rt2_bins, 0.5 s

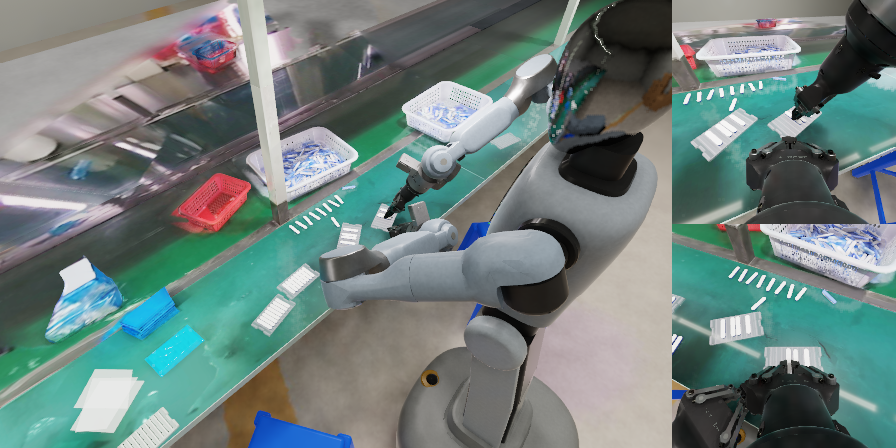R 477 -166 21, 43 13 -89, 27 -96 0, 8. L 441 -128 11, 68 -36 -64, -47 -88 -1, 0. Camera -13 731 1016, 43 -55 -72, -79 -61 0

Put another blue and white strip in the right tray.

0 128 128 128 128 128 129 205 128 128 128 128 128 128 255
